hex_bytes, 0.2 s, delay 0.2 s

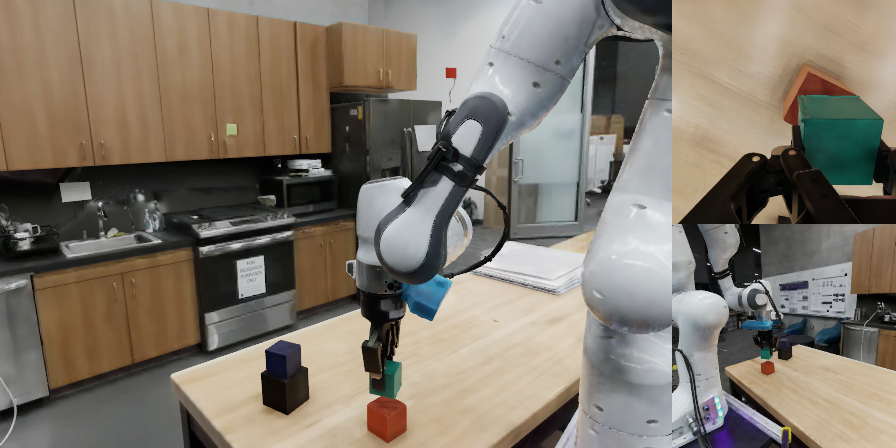R 70 417 716, 0 100 0, -40 0 -92, 45. Camera 521, -1 20 98, 100 3 0

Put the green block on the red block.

804800811800800800F18
